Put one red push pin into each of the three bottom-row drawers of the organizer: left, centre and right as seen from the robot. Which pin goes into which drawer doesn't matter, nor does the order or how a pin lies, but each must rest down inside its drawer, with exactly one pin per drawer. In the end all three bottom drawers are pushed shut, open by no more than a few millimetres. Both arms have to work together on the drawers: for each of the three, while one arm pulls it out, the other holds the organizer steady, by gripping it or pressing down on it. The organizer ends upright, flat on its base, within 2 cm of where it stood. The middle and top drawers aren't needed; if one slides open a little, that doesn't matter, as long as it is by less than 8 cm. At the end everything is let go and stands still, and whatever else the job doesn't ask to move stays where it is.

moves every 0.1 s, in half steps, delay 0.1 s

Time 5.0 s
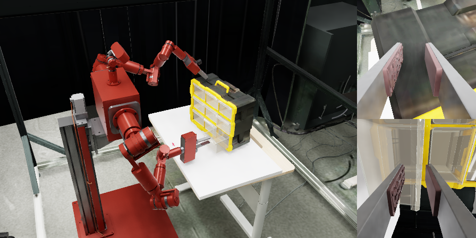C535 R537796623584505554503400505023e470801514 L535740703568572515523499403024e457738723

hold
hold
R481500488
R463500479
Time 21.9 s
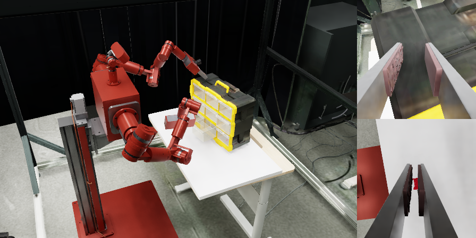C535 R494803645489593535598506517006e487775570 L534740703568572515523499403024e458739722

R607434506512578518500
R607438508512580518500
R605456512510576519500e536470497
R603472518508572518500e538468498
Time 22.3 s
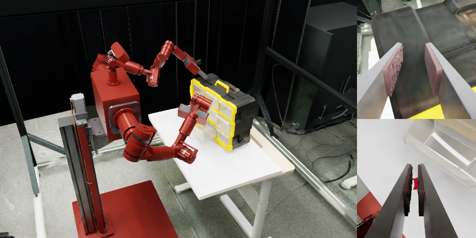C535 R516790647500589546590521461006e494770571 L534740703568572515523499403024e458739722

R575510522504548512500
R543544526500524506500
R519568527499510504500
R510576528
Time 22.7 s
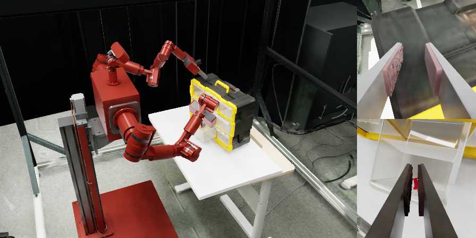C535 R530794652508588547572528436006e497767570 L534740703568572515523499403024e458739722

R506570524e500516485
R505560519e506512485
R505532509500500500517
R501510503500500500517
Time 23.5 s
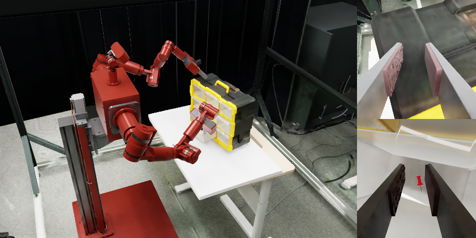C535 R531808656507588547571528436022e496771568 L534740703568572515523499403024e458739722

R499478493
R496454483
R494428476
R493412469
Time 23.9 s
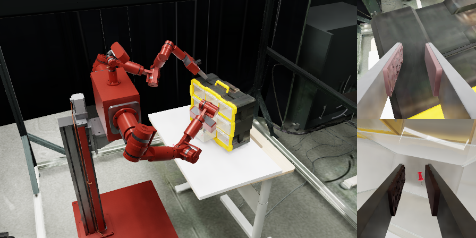C535 R530801654507588547571528436022e497770568 L534740703568572515523499403024e458739722

R474428468499506491500
R456454469499512480500e492516493
R437492475499518471500e470540490
R428516480499524465500
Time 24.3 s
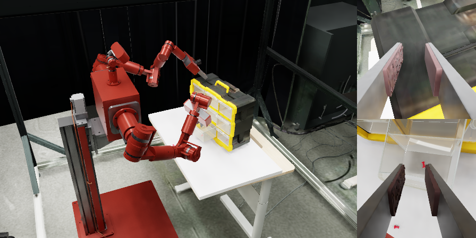C535 R524788648520587546569521431022e497770568 L534740703568572515523499403024e458739722

R433544490500524463500
R446562500500524463500
R481560514503520467500e471530486
R508550529505514472500e494514489
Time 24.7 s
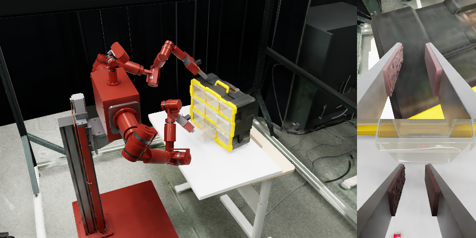C535 R512798647549578540559504419022e486780566 L534740703568572515523499403024e458739722

R540528533504508478500 L498506499
R552510536506502485500 L494510500
R568502545510500487500 L496510500
R579504551510500485500e529484499 L496510499
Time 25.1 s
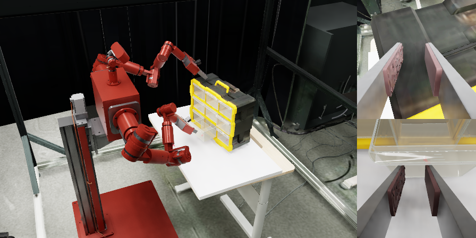C535 R520803654562567541555500416022e486781565 L534740703569571515522499403024e457740722

R579504549510500485500e525482502 L496508499
R575502545508500486500 L498506499
R552502532506500491500 L502498501
R532500522505500493500 L504490501
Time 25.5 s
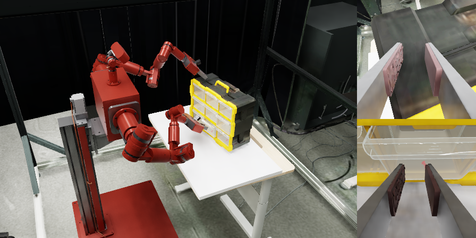C535 R536804664568558544555500416022e491778565 L534740703569570515522499403024e457740722

R510500508 L503494499
R494500498
R495500496e487508499
Re489506500
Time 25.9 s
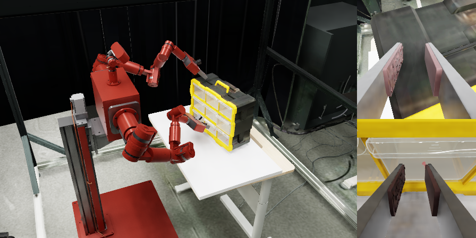C535 R538804665570556545555500416022e491778565 L534740703568572515523499403024e458739722

hold
hold
hold
R483498489 L494480498
R467498476 L489460496
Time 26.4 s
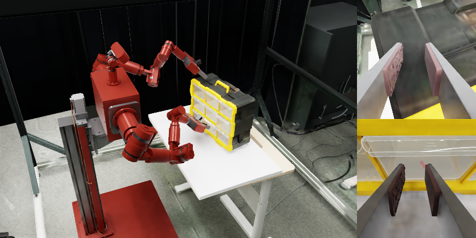C535 R538803665570555545555500416022e490779565 L534740703568572515522499403024e458738721

R464476462501498498500 L453464472505496498500
R468450451501496496500 L416480451510492497500
R490420449502492494500 L406510439514498502500
R509400450505490493500 L405536436517500505500
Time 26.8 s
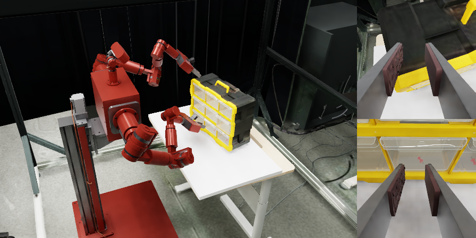C535 R530795657569554548557500418022e491781560 L522734696568571521526504403024e460736716

R525390454505492493500 L431574446524512514500
R528392457505492493500 L459602458529524520500
R532390459506490491500 L489620478532534517500
R533390460506490491500 L510628496537542510500
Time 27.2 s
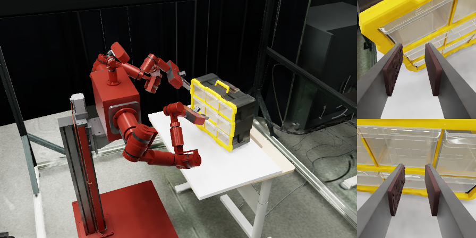C535 R535773648568548555563499422022e500777556 L510751686564573527512524404024e458746708

R537390461505490493500 L514620508544540498500
R541390463505490493500e525470502 L510608508547538484500
R547392463506490491500e516476502 L500598504553532476500e303728384
R550398466507490492500 L493592508563530471500e268690407
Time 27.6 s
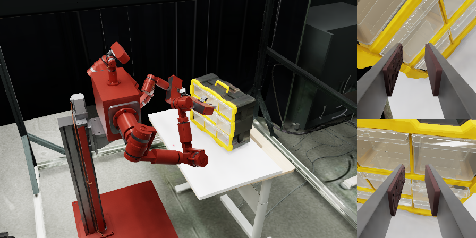C535 R543749640566543562569498428022e509769554 L514773686574561528488553416024e440775705

R567420477509488493500 L483580500574524472500e271634432
R582442488509488495500 L477568487574516478500
R597472496508488497500e503510475 L486554475576510483500
R604490503510486496500e491522479 L491552475579506486500e439516508
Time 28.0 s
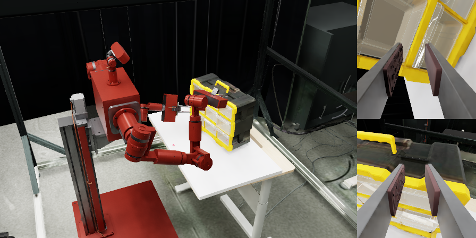C535 R558734636562535570575498434022e515765549 L512787685588528539491590456024e403800694

R578508505509490499500 L496540477561504492500
R555506503504494500500 L502528486546502497500
R527502502 L502510494522502498500
R509502499e494504504 Le485502490
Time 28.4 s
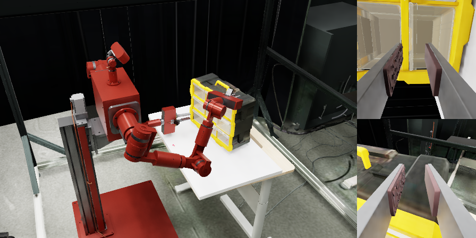C535 R572735637557532576580500440022e514767546 L511795681590507543495600496024e397802696

Re493506508 Le484502487
hold
hold
hold
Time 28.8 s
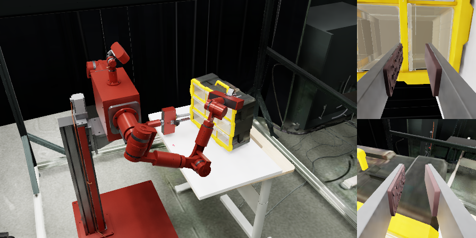C535 R573734637557531576580500440022e514768546 L511795681590506543495600497024e396802695

R498508499 L526500517
R499516497 L549498533
R499520497 L555496535e519496495
R499518497e480520507 L550498531e512496486
R499516497e478520511 L527500517500500500476
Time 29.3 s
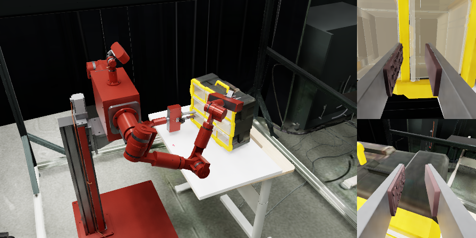C535 R573737636557531576580500440022e512770546 L520795687590506543495600496024e399801696

R498514499 L509500506502500501476
R498508499 L502498501503500499491
L500498500501500498491e493502486
L500498500500500500491e491502486
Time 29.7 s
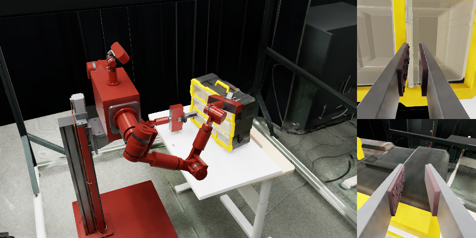C535 R573739636557531576580500440022e510772547 L522795688590506543495600497010e400801695

hold
hold
hold
hold
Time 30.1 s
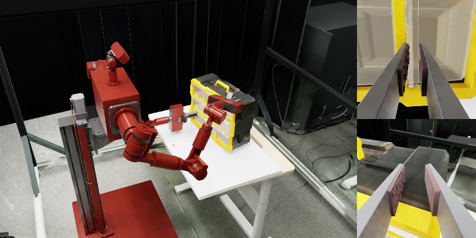C535 R573739636557531576580500440022e510772547 L522795689590506543495600497010e399801694

R501508498
R499516497
R498516499 L479502487
R498516499 L459500473e459506468
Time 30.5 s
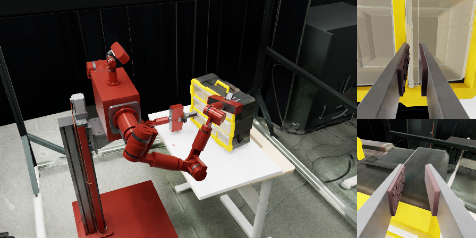C535 R572739636558529576580500440022e509773546 L521795688590506543495600497010e396802692

R498512499 L434500456e437506458
R498508499e489506511 L416500447
R500508500e488506513 L425500450
R500510500 L440500461
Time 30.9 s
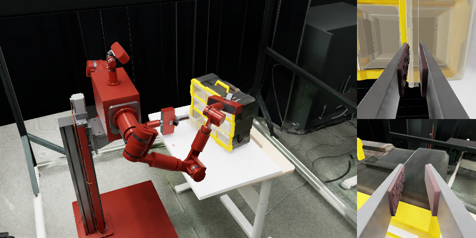C535 R572739636558528576580500440022e508774547 L508795679590506543495600497010e387802687

R499498502 L467502480500500500514e458496466
R501484503 L490500494500500500514e468494466
R502490501 L498500499500498500507
hold
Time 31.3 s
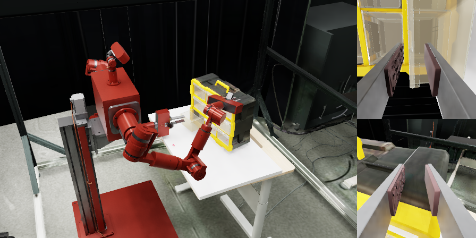C535 R573739636557531576580500440022e508773548 L502795675590506543495600497023e379802681

hold
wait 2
L481502488497502501500
L463506474495502502500
L466526471477510521500
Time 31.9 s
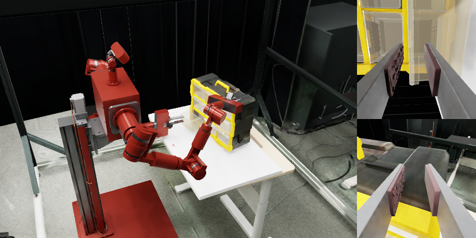C535 R573739636557531576580500440022e508773548 L500795673590507542495600496023e377801679

L478546474460518536500e437480449
L494556476447518546500e467476431
L506560481442516554500
L509546473443510557500
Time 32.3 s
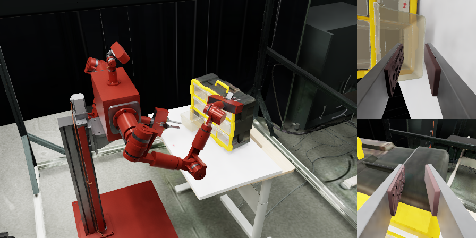C535 R573739636557531576580500440022e508773548 L496805668587543525465589470023e373798671

L507536466446506558500e664506521
L494518457449500562500e707502579
L482502454457498565500
L459486441460492562500
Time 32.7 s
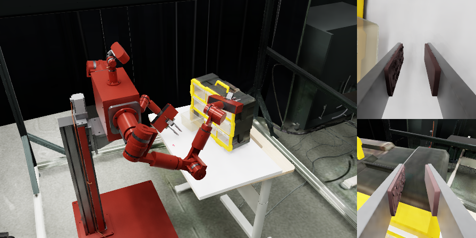C535 R573739636557531576580500440022e508773548 L495813660558582497432546443023e402796674

L437476427461486560500e634446558
L440478439474490543500e587458541
L453482457486492529500
L475492477494496515500
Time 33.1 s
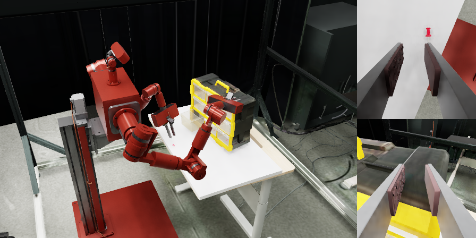C535 R573739636557531576580500440022e508773548 L483809647525594479429503430023e427788684

L496496494e510494508
hold
hold
hold
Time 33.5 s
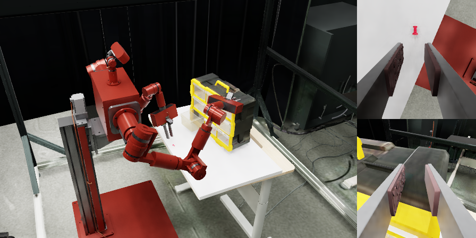C535 R573739636557531576580500440022e508773548 L481808645521595478429499429023e429787684

hold
L512514487
L522528477
L523538475
L522544478e506500528
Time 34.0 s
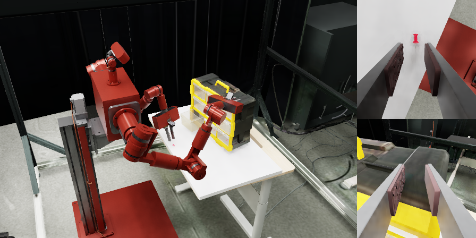C535 R573739636557531576580500440022e508773548 L484812642522595478429499429023e429787685

L512534486e510498534
L509522495
L503512497500500500483
L501504498500500500483
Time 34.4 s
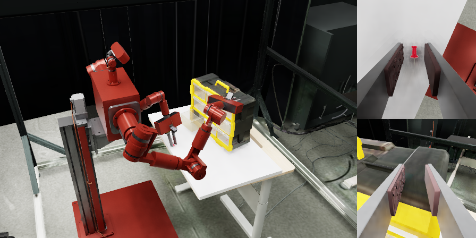C535 R573739636557531576580500440022e508773548 L487819639522595478429499429011e430787689

L500502500500500500495
Le504498510
Le505498509
hold
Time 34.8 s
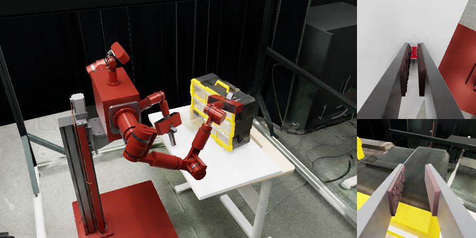C535 R573739636557531576580500440022e508773548 L487819639522595477429499429007e430787689

hold
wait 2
L499476504
L497454507500498500500
L513432531496476500500
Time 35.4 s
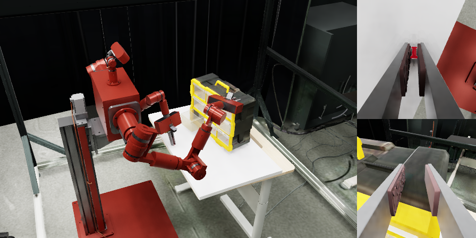C535 R573739636557531576580500440022e508773548 L486816639521595478429499429007e431786690

L526418554491454501500e535470510
L538420567493436501500e544462513
L546430574499426502500
L548436573502420501500
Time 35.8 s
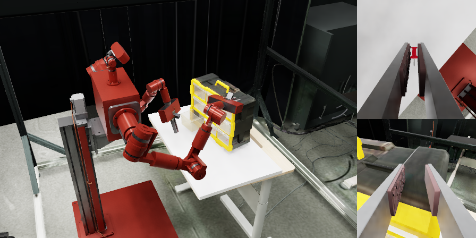C535 R573739636557531576580500440022e508773548 L492800651527595483461495408007e439779690

L550440574504418501500e558436528
L553446577505418504500e559428535
L555450578506418502500
L549476567504430501500
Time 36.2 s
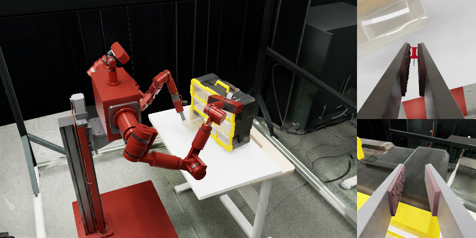C535 R573739636557531576580500440022e508773548 L503789667529596504523497403007e449767693

L544498557504444501500
L532536539502468501500e507488535
L523560522500488500500e495508545
L516576515
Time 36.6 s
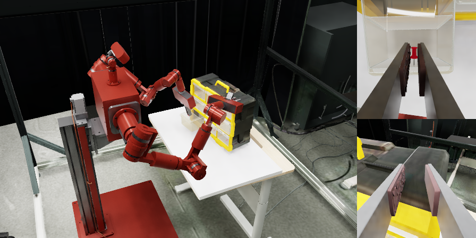C535 R573739636557531576580500440022e508773548 L511792677525596515554499416007e453761697

L515576510
L511566509
L510556508e488514523
L505532504500500500516e496504520
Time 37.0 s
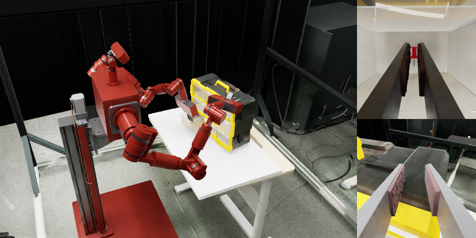C535 R573739636557531576580500440022e508773548 L514808679524596515555499416007e450766702

L501510503500500500516
L500502500500500500507
hold
hold
